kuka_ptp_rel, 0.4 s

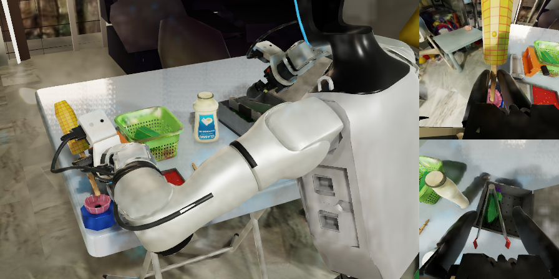R joints -41 -79 20 1 102 46 -32, 348 -280 111, 68 -8 -72, -11 -99 0, 69. L joints -42 66 -36 -9 -79 15 30, 389 189 117, 90 -9 -43, -10 -100 1, 9. Camera -261 594 571, 58 -66 -48, -75 -66 0

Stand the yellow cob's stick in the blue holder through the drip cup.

R: PTP_REL {A1 2.15, A2 3.28, A3 -6.12, A4 0.11, A5 -2.86, A6 4.36, A7 -0.87}
R: GRIP(69.6)
L: PTP_REL {A1 0.71, A2 -1.48, A3 -0.97, A4 1.58, A5 1.54, A6 -1.26, A7 -0.58}
L: GRIP(0.0)
